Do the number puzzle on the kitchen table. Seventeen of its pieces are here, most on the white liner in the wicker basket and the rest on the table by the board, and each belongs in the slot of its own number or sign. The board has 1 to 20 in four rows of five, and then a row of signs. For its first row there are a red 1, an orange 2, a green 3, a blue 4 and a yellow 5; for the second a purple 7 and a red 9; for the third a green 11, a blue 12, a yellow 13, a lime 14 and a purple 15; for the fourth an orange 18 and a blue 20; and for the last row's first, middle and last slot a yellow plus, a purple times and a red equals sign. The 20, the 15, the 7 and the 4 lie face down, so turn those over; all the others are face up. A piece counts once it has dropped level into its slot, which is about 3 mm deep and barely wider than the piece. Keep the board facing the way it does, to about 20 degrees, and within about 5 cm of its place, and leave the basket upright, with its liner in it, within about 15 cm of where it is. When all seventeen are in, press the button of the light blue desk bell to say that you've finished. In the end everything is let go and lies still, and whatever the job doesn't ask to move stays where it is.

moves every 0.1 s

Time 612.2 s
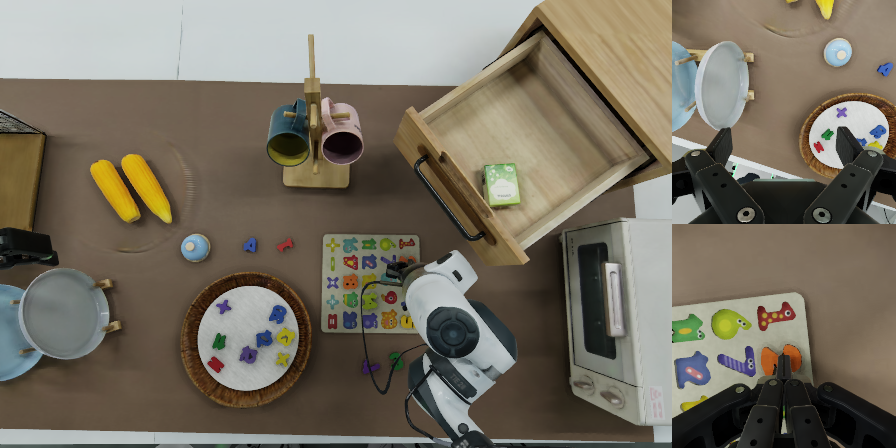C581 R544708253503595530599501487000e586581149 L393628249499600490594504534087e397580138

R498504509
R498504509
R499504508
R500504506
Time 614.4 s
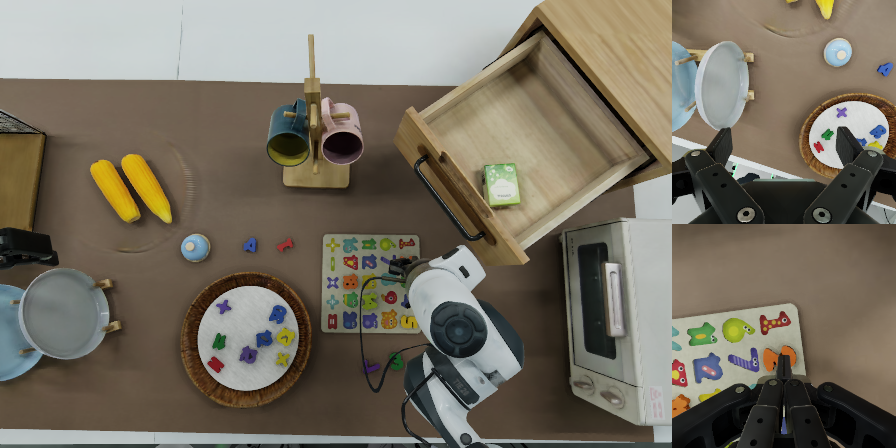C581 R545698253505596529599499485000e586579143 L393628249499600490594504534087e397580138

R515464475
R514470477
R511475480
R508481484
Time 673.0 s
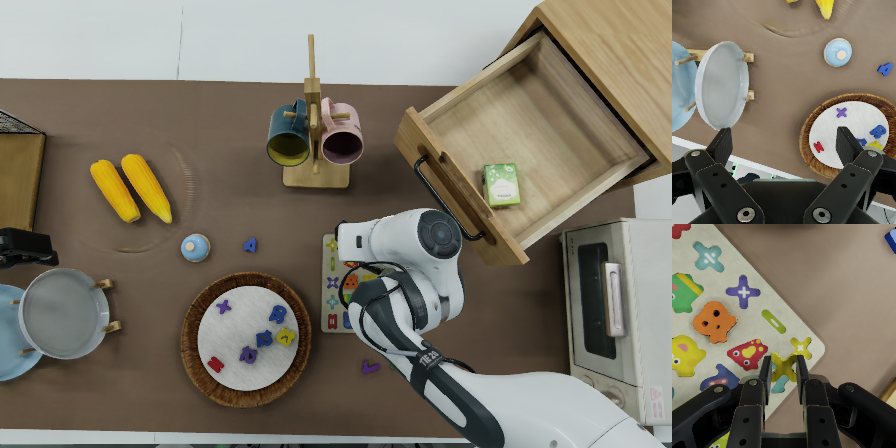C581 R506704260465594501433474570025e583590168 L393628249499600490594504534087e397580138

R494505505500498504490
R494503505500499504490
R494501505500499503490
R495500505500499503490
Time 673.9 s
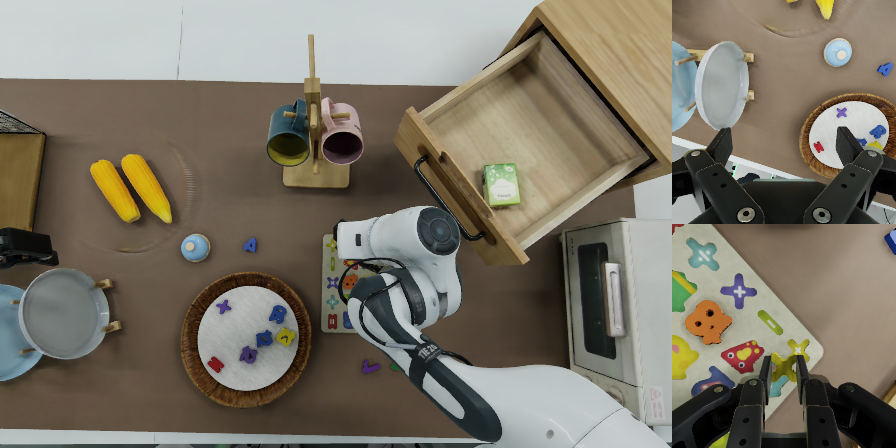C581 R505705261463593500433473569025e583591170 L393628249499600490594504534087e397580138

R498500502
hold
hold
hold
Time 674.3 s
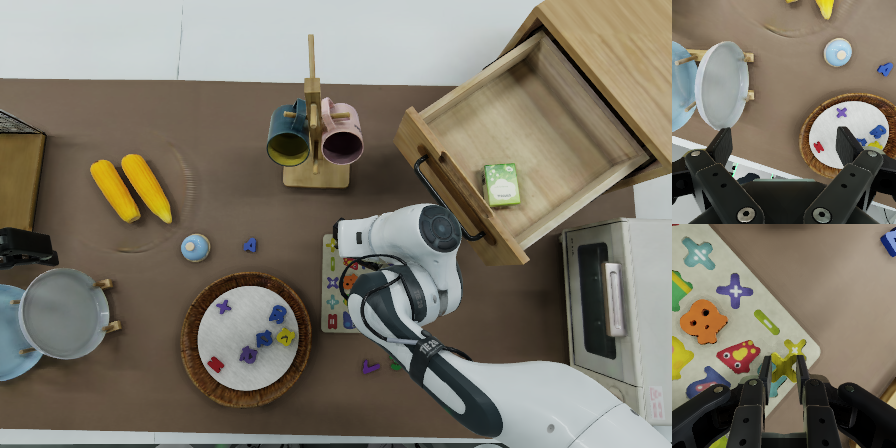C581 R504705262462592500433472569025e583592170 L393628249499600490594504534087e397580138

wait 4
R499501500495500495490
R497502500491500489490
R496503501486500484490
R495504504485500480490
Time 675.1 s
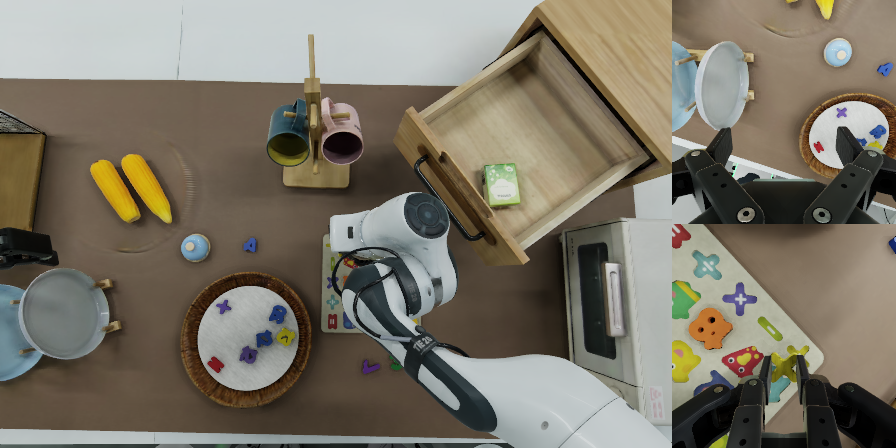C581 R503704260469595491431483570025e581594173 L393628249499600490594504534087e397580138

R491507509488501483490
R487511513491501486490
R490513513495501490490
R495514512497501493490
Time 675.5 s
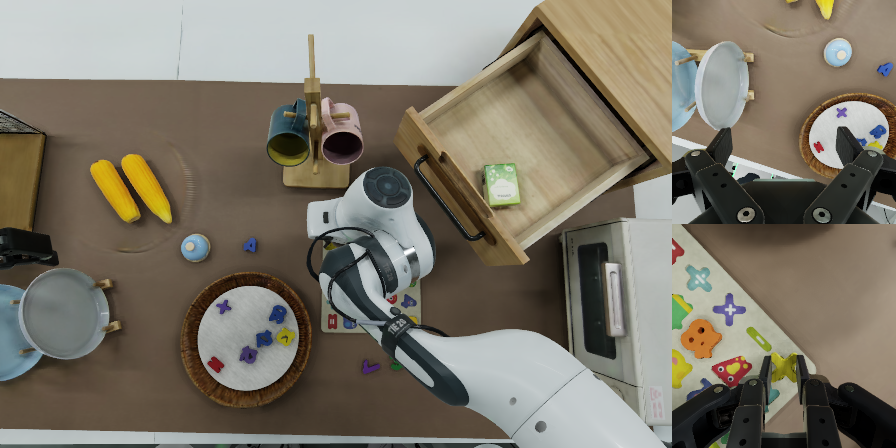C581 R498706262476596483429495571025e577600179 L393628249499600490594504534087e397580138

R501512509499501494490
R505509506499501494490
R507506504500501494490
R507504503500501493490
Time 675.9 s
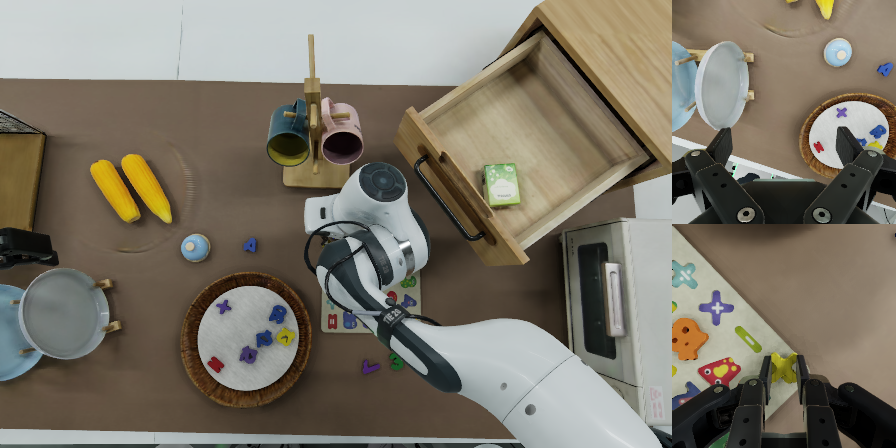C581 R497708263476595482429496571025e576603181 L393628249499600490594504534087e397580138

R507504502500501493490
R507504502500501494490
R507505501500501494490
R508505501500501494490
R508505501500501494490
R507505502500501494490
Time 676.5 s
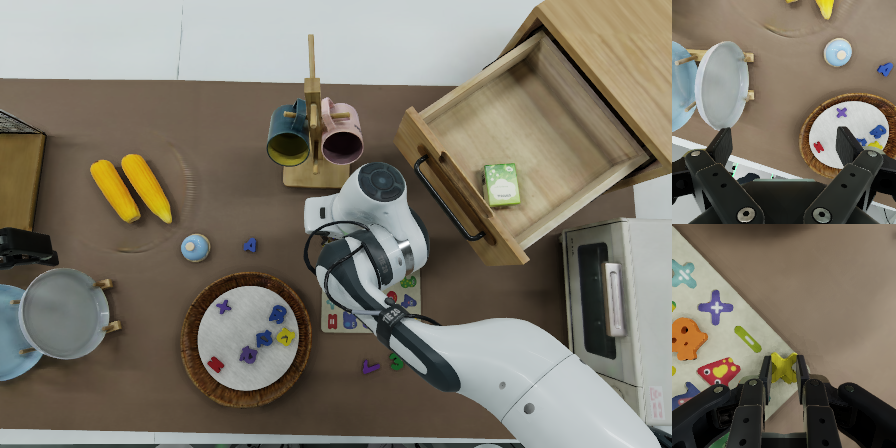C581 R497708263477596482430496571025e575603181 L393628249499600490594504534087e397580138

R507505502500501494490
R505504501500501495490
R503502501500500497490
hold
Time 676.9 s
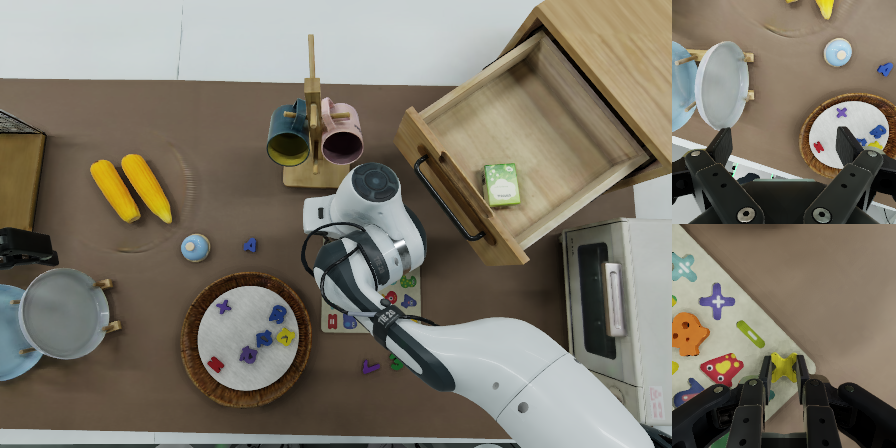C581 R499710263481597482430499571025e575604181 L393628249499600490594504534087e397580138

hold
hold
hold
hold
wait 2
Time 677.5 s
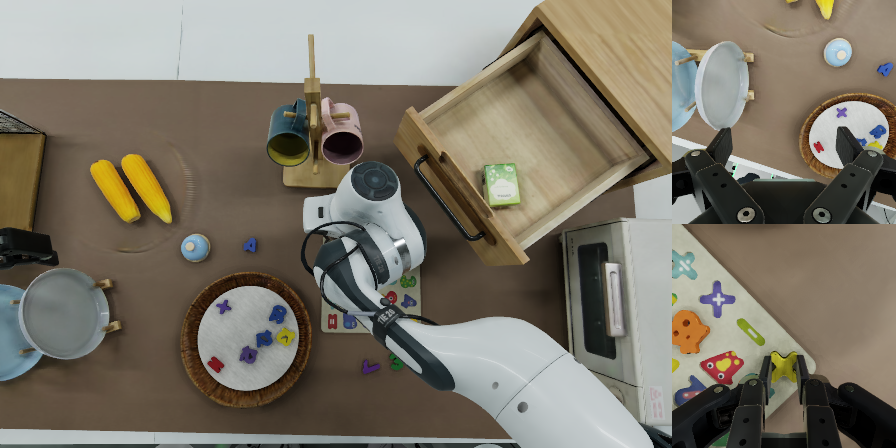C581 R499710264481597482430500571025e574604181 L393628249499600490594504534087e397580138

R500501499500500500514
R500500499500500500509
R500500499500500500509
hold
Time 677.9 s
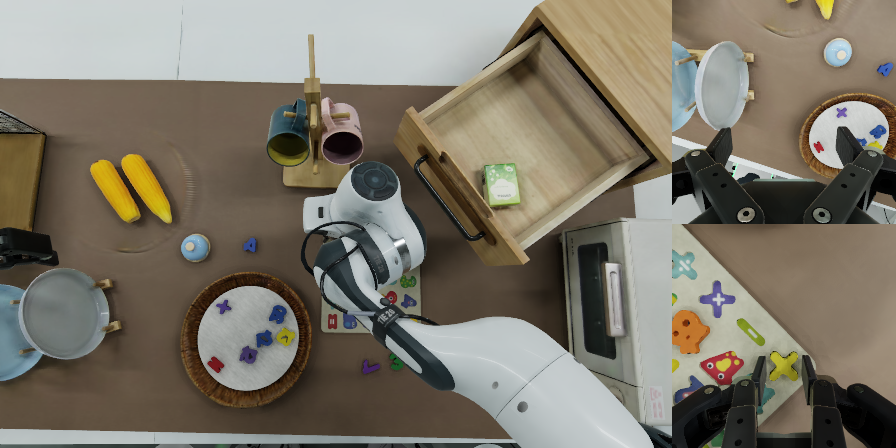C581 R499710264481597482430500571034e574604181 L393628249499600490594504534087e397580138

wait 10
R500498499
R500496499
R500494500501500499500
R501491500502500498500
R501490500504500496500
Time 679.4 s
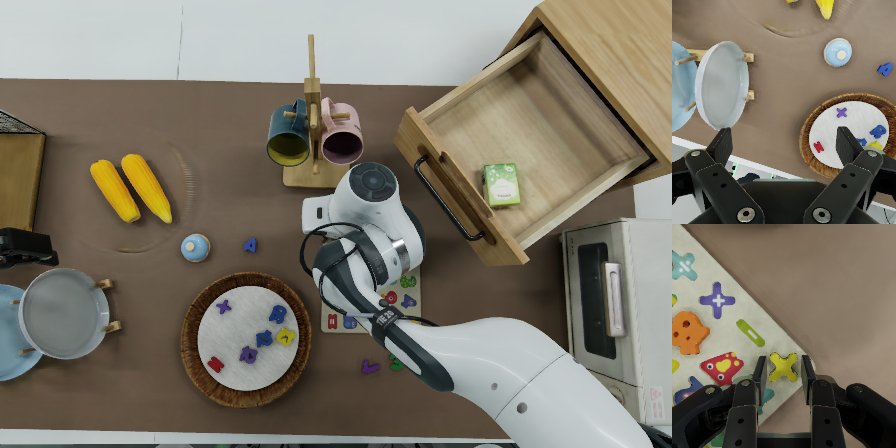C581 R499709263482597483430500571034e574604181 L393628249499600490594504534087e397580138

R502489500506501494500
R502490500508501492500
R503492500510501491500
R504496500511501491467
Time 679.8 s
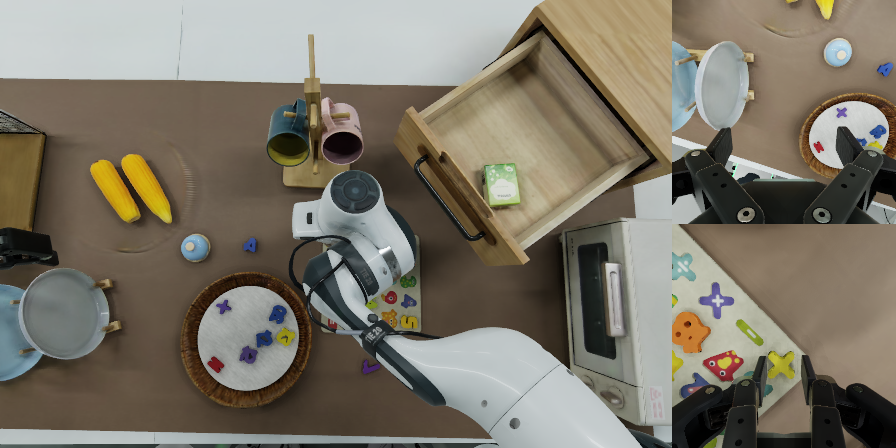C581 R498708264490599489430501571033e572603179 L393628249499600490594504534087e397580138

R505499500511501491467
R506501501510501493469
R506502501508500494486
R506502501507500496500
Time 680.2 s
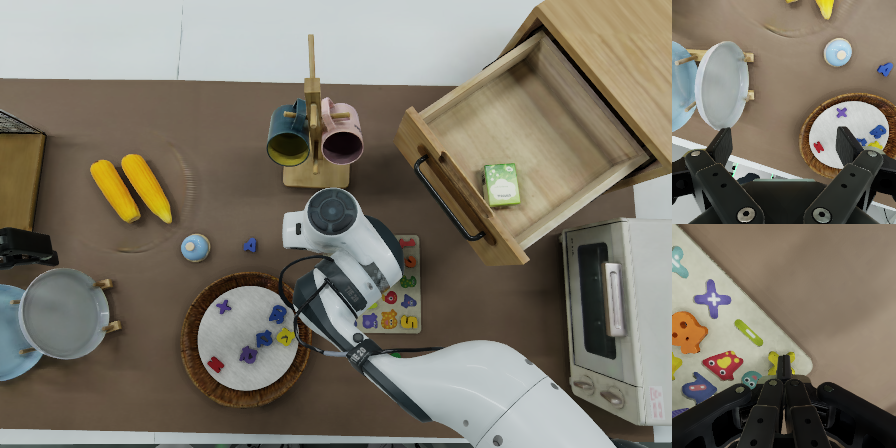C581 R498709263498600496430502571000e569602177 L393628249499600490594504534087e397580138

R506502502506501497500
R505502501504501499500
R505501501503501500500
R504501501503501500500
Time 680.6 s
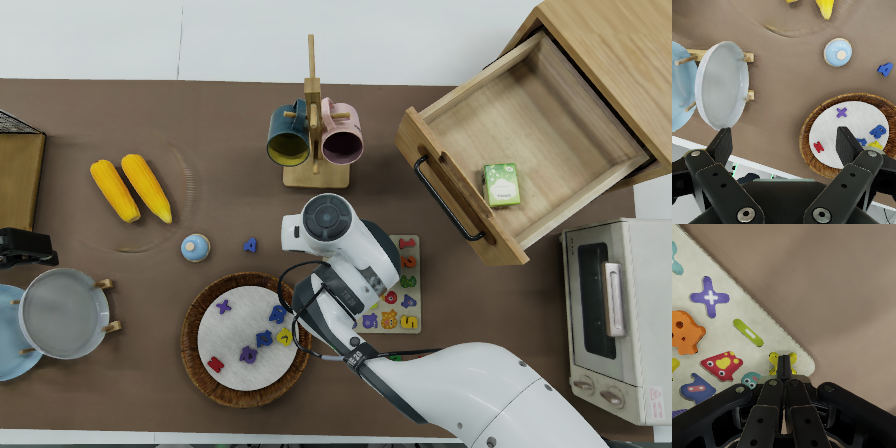C581 R499710264500600497430502571000e568602177 L393628249499600490594504534087e397580138

R504501501503501500500
R503501501503500500500
R503502501
R503502501
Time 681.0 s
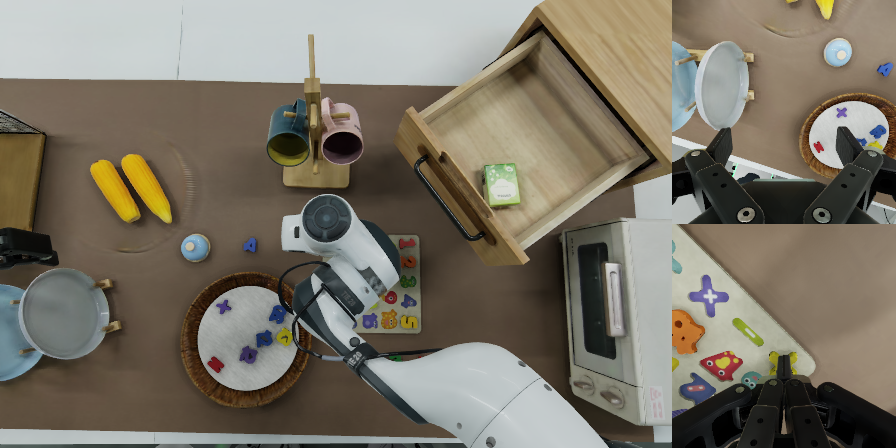C581 R499710264501600498430502571000e568601177 L393628249499600490594504534087e397580138

R503502501
R503502501
R503502501
R503502500
R503502500
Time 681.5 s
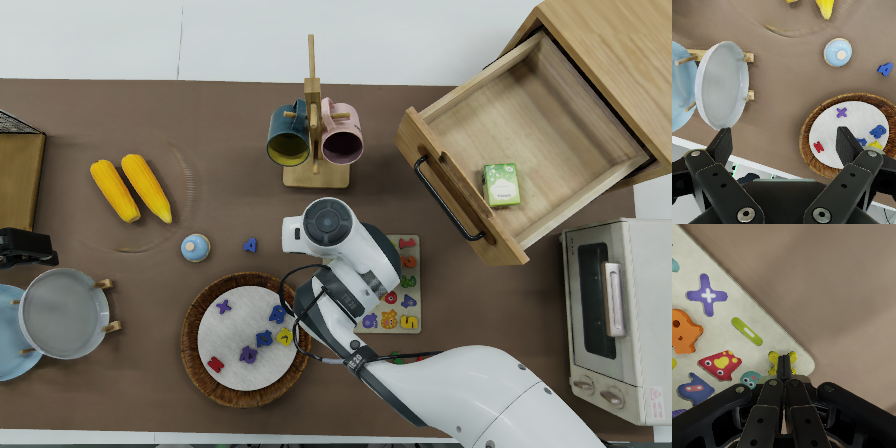C581 R499710264500600500430500571000e568601176 L393628249499600490594504534087e397580138

R503502500
R503502500
R502502499
R501502499
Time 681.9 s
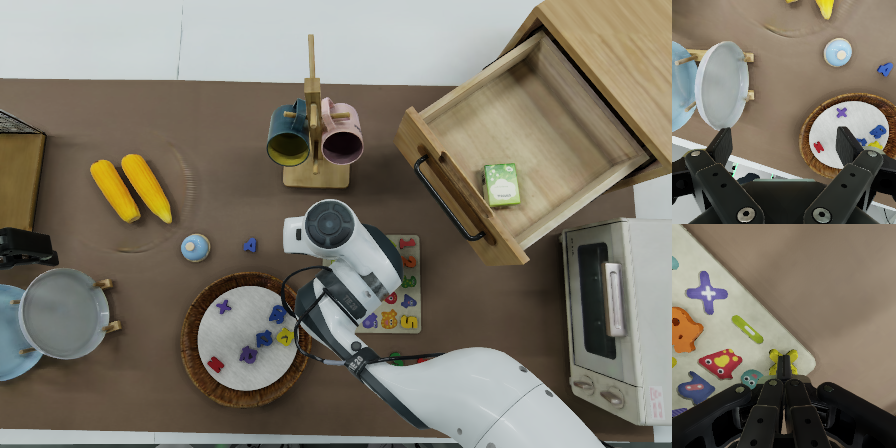C581 R499710264500600501430500571000e568600175 L393628249499600490594504534087e397580138

R501502499
R500502499
R500502499
R500502499
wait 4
R501494498499500500540
R502486497499500500540
R512482484498500499539
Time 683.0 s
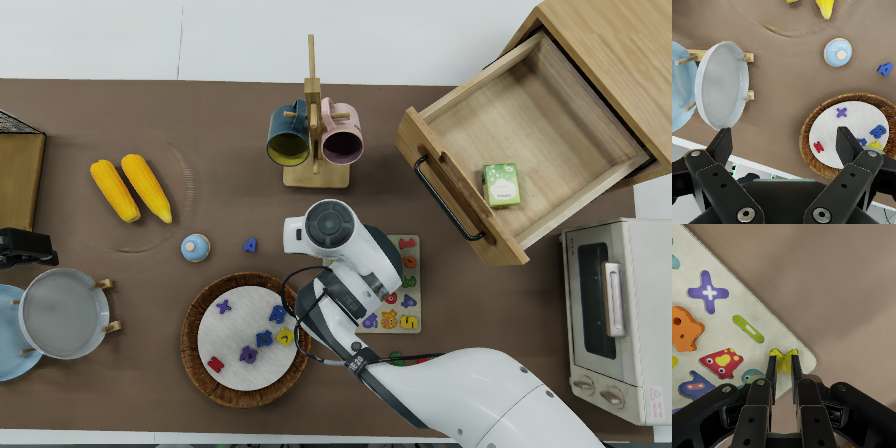C581 R500710264500600501430500571016e569600175 L393628249499600490594504534087e397580138

R523477471498500499525
R536476453496500498512
R545476439495500497500
R550478429495511496500
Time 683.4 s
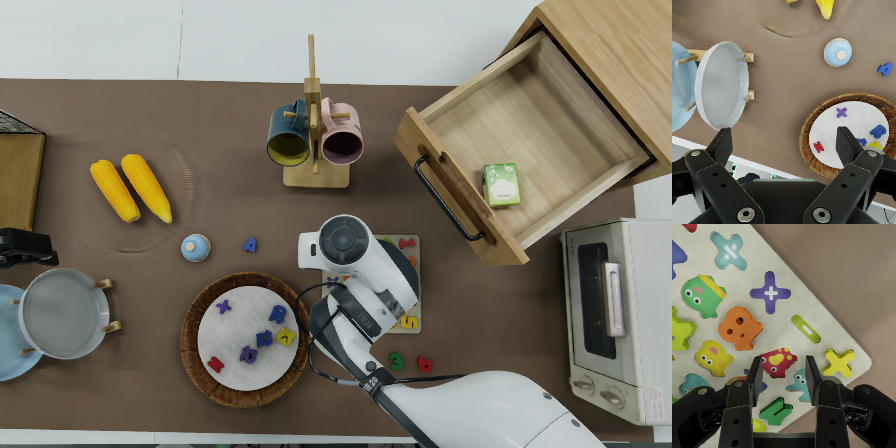C581 R510709253506600496432507573041e572593168 L393628249499600490594504534087e397580138

R552480425495522495500
R547482431497538494500
R542483438499549493500
R535483447502555492500
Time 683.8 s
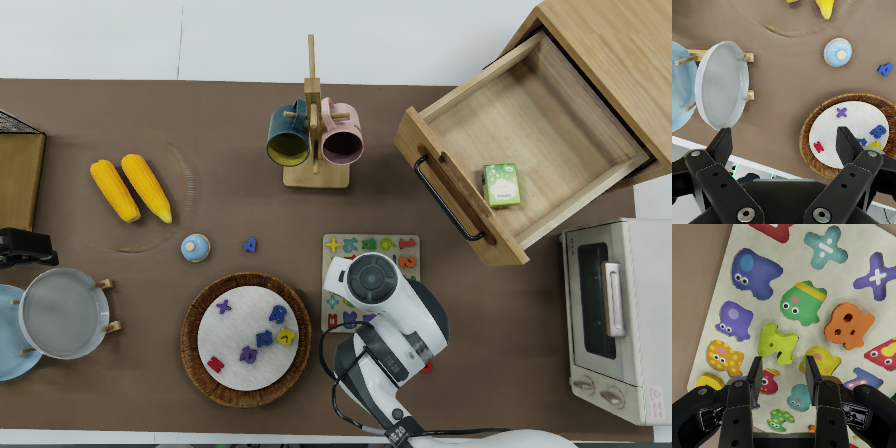C581 R523709235511599489457515589041e577585157 L393628249499600490594504534087e397580138

R531484453503558492500
R527484456505559491500
R525484458506559490500
R523483459506556490500
